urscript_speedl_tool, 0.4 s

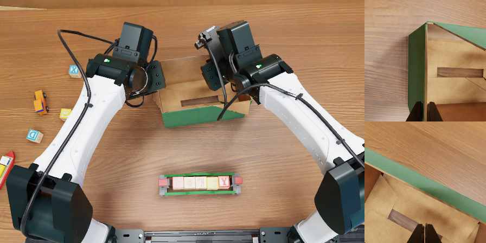R 60 694 389, -36 78 51, 82 1 57, 0. L -87 702 348, 17 91 38, 95 -25 19, 3. Camera 882, -1 94 33, 100 1 0

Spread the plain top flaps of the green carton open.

speedl(in_tool([0.010, 0.013, 0.017, -0.01, 0.04, 0.01]), a=5) # right
rq_move(255) # right
speedl(in_tool([0.000, 0.000, 0.000, 0.00, 0.00, 0.00]), a=5) # left
rq_move(255) # left
